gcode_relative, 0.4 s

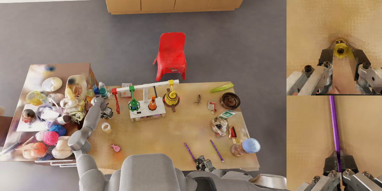R 181 -394 10, 46 19 -87, 39 -92 0, 7. L 567 323 16, 0 0 -100, -86 51 0, 21. Camera 32 10 1451, 46 -1 -89, -4 -100 -1

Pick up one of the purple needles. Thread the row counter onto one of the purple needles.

T1 G91 G1 X13.4 Y29.1 Z43.5 A0.0 B-2.8 C8.2 S0.0
T2 G91 G1 X-16.4 Y-15.8 Z68.5 A-6.6 B-3.5 C-1.6 S0.0
